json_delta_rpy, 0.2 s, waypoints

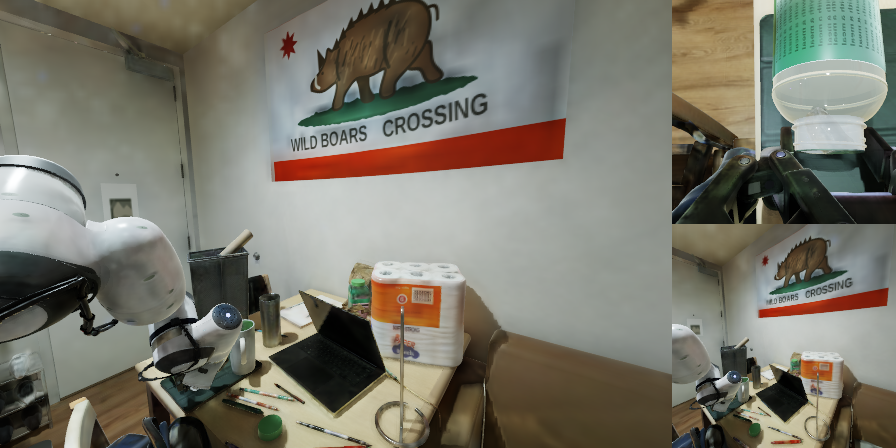R 496 162 50, -2 63 -78, 100 0 -2, 54. Camera 233 -629 599, 74 66 -12, 66 -75 -2

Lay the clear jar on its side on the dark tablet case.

{"arm": {"position": {"x": 0.1, "y": -0.1, "z": 0.0}, "grip": 0.76}}
